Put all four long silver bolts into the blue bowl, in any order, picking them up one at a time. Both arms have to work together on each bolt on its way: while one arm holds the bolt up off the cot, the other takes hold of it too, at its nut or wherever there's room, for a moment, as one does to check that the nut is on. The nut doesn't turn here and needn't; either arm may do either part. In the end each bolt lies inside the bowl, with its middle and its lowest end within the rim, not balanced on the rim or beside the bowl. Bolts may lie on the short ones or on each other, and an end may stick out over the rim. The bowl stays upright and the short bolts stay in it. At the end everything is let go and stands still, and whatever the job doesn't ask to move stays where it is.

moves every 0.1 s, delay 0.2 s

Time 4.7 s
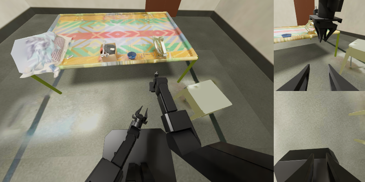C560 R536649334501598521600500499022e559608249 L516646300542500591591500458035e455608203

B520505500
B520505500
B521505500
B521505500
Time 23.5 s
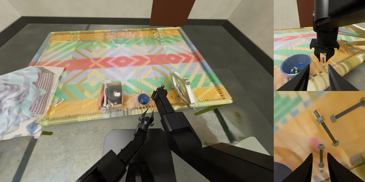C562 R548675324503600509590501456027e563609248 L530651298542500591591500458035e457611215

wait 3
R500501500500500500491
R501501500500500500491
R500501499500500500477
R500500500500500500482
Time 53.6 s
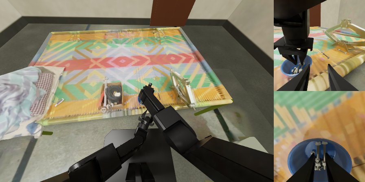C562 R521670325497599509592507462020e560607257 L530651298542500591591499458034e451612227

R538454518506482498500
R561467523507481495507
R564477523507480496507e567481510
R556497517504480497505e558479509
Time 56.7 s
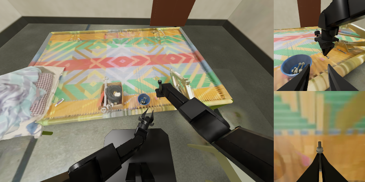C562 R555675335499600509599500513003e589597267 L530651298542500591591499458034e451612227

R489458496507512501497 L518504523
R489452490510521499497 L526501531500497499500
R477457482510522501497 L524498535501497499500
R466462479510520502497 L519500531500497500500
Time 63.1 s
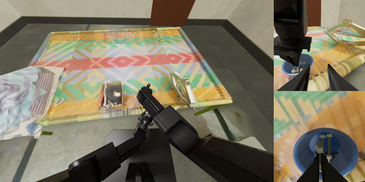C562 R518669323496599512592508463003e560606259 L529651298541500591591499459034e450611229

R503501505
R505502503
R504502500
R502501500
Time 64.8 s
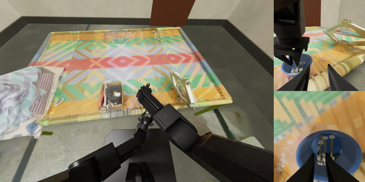C562 R517669324496599511592508462020e561605261 L529651298542500591591499459034e450611228

R514473501
R536465512503493495500
R547462516502487492500
R560470519502484488500
R561479518502482487500
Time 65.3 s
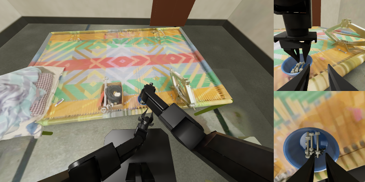C562 R527664322501600503594500466020e569603263 L529651298542500591591499458034e450611228

R560489512500482487500
R559494510499483487500e544474512
R559500510498483487500e539474512
R562505511497482486500
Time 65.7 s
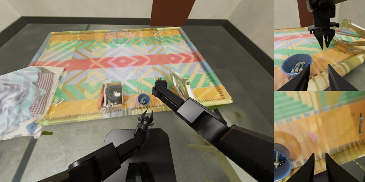C562 R552660327519598502598481490020e588595269 L529651298542500591591499458034e450611228

R557515505497490489500
R553523500497496492500
R537523498497499496500
R525520498
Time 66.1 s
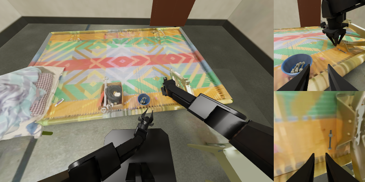C562 R574663333532594507594467512020e600588273 L529651298542500591591499458034e450611228

R513511500
R505503500
R499499502
R498498502
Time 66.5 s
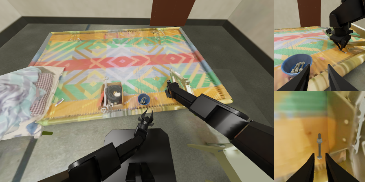C562 R583670332536593504592464513020e601587273 L529651298542500591591499458034e450611228

R499498501
R498499501
R498499501
hold
hold
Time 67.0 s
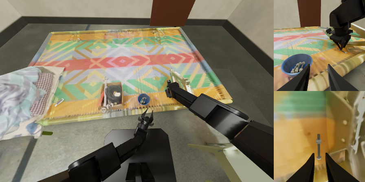C562 R583669332536593504592464513020e601587273 L529651298542500591591499458034e450611228

R499505502
R500511503501500500500
R502512501
R501510499
R501507500
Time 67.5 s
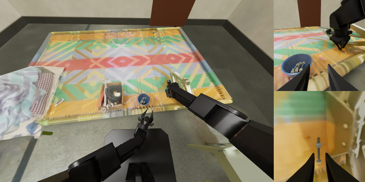C562 R584672333536593506592464512020e600588273 L529651298542500591591499458034e450611228

R501505500
R498503500
R497501500
R497501500
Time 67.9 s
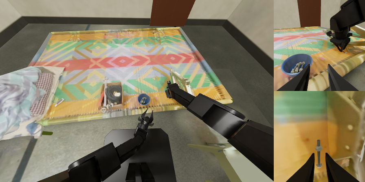C562 R585674333536593505592464512020e599588273 L529651298542500591591499458034e450611228

R497501501
R497501500
hold
hold
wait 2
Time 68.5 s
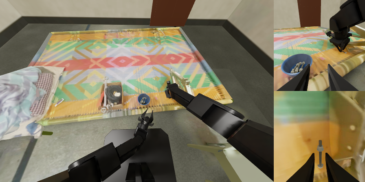C562 R584674333536593505592464512020e598588274 L529651298542500591591499458034e450611228

R501500500500501500496
R502501500
R502501500500500500491
R502501500500500500494
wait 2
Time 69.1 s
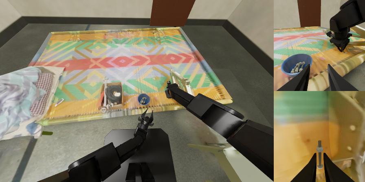C562 R584675333536593505593464512011e598588274 L529651298542500591591499458034e450611228

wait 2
R500500500
R501501500
R500501500500500500490
R500500500500500500490
hold
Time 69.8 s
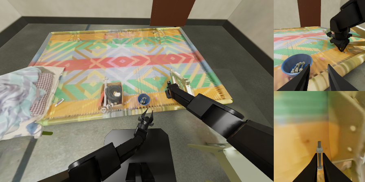C562 R585675333536593505593464512007e598588274 L529651298542500591591499458034e450611228

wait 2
R499498500
R498496500
R492486500 L503501504
R487477500 L507501508500499500500
R471468502505502506497 L511503513
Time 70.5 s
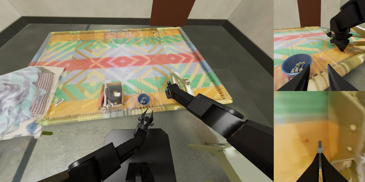C562 R585675332536593503593464511004e598588273 L529651298542500591591499458034e451611229

R466463499508508509497 L516501518500498500500
R457467494509511512497 L516500523
R450474487508511513497 L514502523500497500500
R445480484507511514497 L511503522
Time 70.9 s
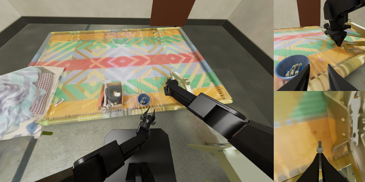C562 R576663333530595503595470496004e599589272 L534652301541501591591500459034e455612231

R437481486508511514497 L511503520
R439484487508510513497e481514492 L509502518500498500500
R446487486507509513497e482512492 L507501517
R460490488505506509497 L507500513
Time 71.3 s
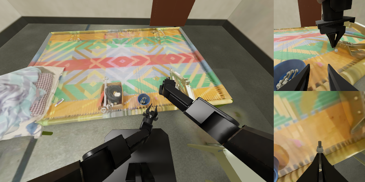C562 R559656328516598507595486472004e595594268 L538653308539500592592500461034e461611236

R466493488504504508497 L505500511500498500500
R478495491503501505497 L503500508
R490495494502499503497 L503499506e504498508
R496496496 L501498505e501498508
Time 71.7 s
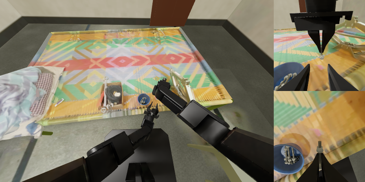C562 R546654325507599510592498461004e589597266 L539653311538500592592500462034e465610239

R496496496 L504497504
R496496495 L501499503
R496496495
R498498497
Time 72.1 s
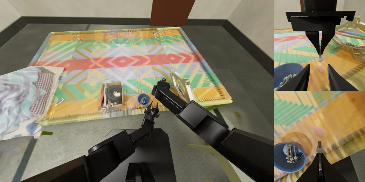C562 R545654324505599511592499461004e588598265 L539653312537500593593500463034e465610241

R500498499
hold
hold
hold
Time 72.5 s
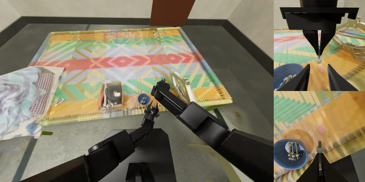C562 R544653323504599512593501462004e588598264 L539653313537500593593500463034e465610241

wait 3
L502499505
L505498511
L506496513
L507496512
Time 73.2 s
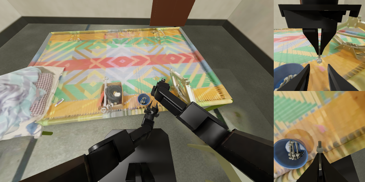C562 R543653323504599512593501462004e588598264 L539653314537501593593500463034e466610242

L503499506499500499486
L501501502499500499486
L500500501500500499473
L499500501500499500481
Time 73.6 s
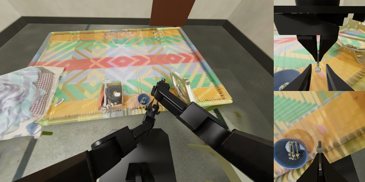C562 R543653323504599512593501462004e588598264 L542652317538500593593500462023e468609245

L500500501500499500491
L500500500500500500491
L500500500500500500491
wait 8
L500500500499500500526
L500500500499500500526
L500498499500500500521
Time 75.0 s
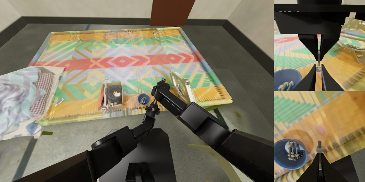C562 R544653323504599512593501462004e588598264 L542653318537500593593499463012e468609245

L501498499
hold
hold
hold
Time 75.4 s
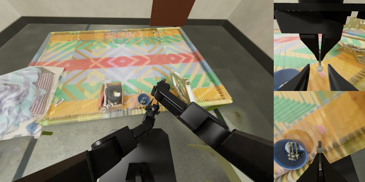C562 R544653323504599512593501462004e588598264 L541653318537501593593500463034e467609245

L493498484500501500500
L485498469501502499500
R484500500499500502497 L475500454500504499500
R469500500498500503497 L468506449498504502500
R452509500496499505497e469502516 L474499462500503501500
R445517503495498505497e459503517 L483494473501503499500
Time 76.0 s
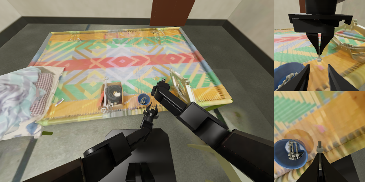C562 R542653323503599511592502461004e586599265 L536652307539500592592499461034e460611238

R465530502494500502497 L493493486
R481541499494501502497 L495498492
R498540494493503501497 L498502495
R506536489492503499497 L498502495
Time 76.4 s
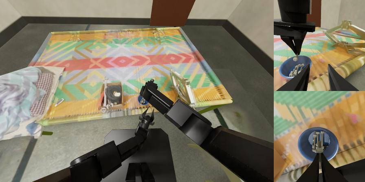C562 R521657325493599510593510466004e573601268 L530650299541499591591499459034e451611231

R505525487493502499497 L498503495
R503516489495502498497 L498503495
R501511491496501499497 L497503495
R501511491496501499497 L498502496
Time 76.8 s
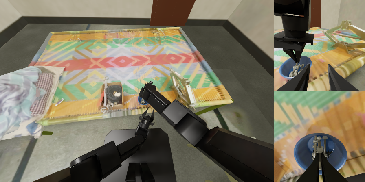C562 R521665325492599507593510464004e570602267 L531650299541499591591499459034e451611231

R503511491496501499497 L499501498
R503511491496501499497
R502508493497501499497
R500505495
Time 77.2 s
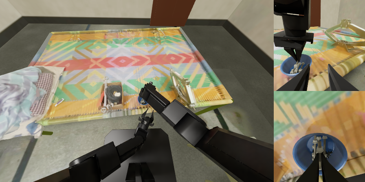C562 R521666324493600506593509463004e569602267 L530651298542500591591499458035e450611230

R499502498
hold
hold
hold
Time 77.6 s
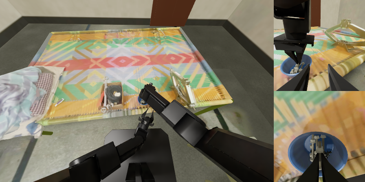C562 R522667323493600504592508463004e569602267 L530651298542500591591499458035e450611230

hold
R500500500500500500518
R500500500500500500518
R500500500500500500514
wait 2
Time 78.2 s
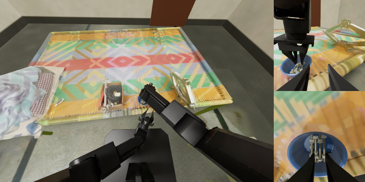C562 R522667323493600504592508463020e569602267 L530651298542500591591499458035e450611230

hold
hold
R502484500
R503468500
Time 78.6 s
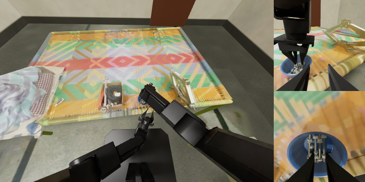C562 R522667323493600504592508463020e569602267 L530651298542500591591499458035e450611230

R513452512512495494517
R526444520520492490517
R528456521518492492522
R526470521516493494514
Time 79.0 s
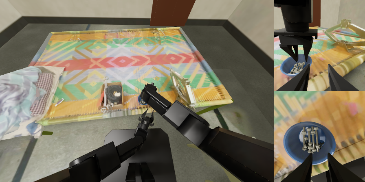C562 R526660320500600504593501462032e573601267 L530651298542500591591499458035e450611230

R513481514510496497507
R503485508506497500500
R497486507505497501500
R497487507505498501500
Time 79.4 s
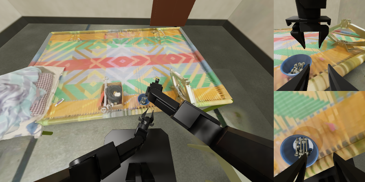C562 R535654324507598516594499467049e582599268 L530651298542500591591499458035e450611230

R498488507504498500500
R498488506504498500500
R500491505503498500500
R501493505
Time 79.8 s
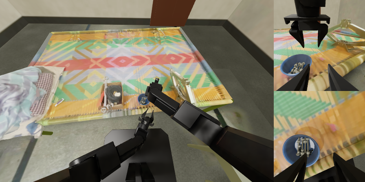C562 R534653324507598518595500468049e582599268 L530651298542500591591499458035e450611230

R502496504
R500496504
R500497503
R500498502
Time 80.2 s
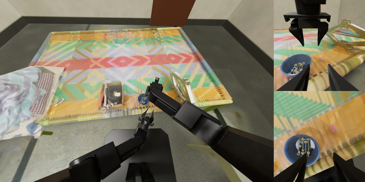C562 R534651325506598519595500469049e583598268 L530651298542500591591499458035e450611230

hold
hold
hold
hold
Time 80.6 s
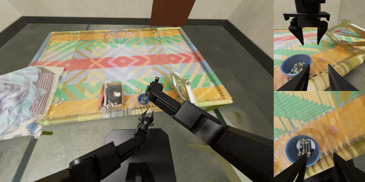C562 R534651325506598520595500469049e583598269 L530651298542500591591499458035e450611230

hold
hold
hold
hold
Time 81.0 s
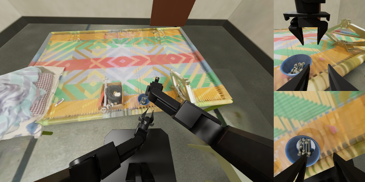C562 R534651325506598520595500469049e583598269 L530651298542500591591499458035e450611230

hold
hold
hold
hold
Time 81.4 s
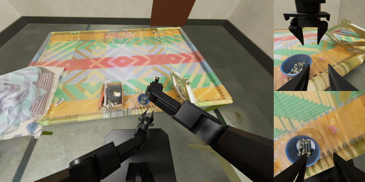C562 R534651325506598520595500469049e583598269 L530651298542500591591499458035e450611230

hold
hold
hold
hold
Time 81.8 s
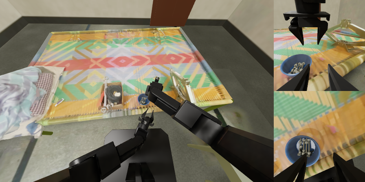C562 R534651325506598520595500469049e583598269 L530651298542500591591499458035e450611230

done
